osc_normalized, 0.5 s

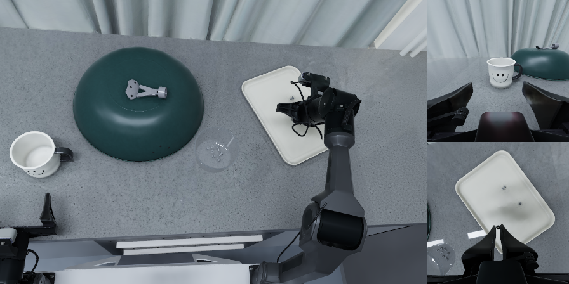R 405 -368 102, 36 -3 -93, -17 -98 -4, 8. L 184 300 69, 99 3 -12, 3 -100 -2, 100. Camera -4 4 847, 40 -17 -90, -4 -99 16

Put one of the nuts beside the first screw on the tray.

[0.183, -0.387, -0.103, -0.030, -0.004, -0.222, 0.94, 0.000, 0.000, 0.000, 0.000, 0.000, 0.000, -1.00]
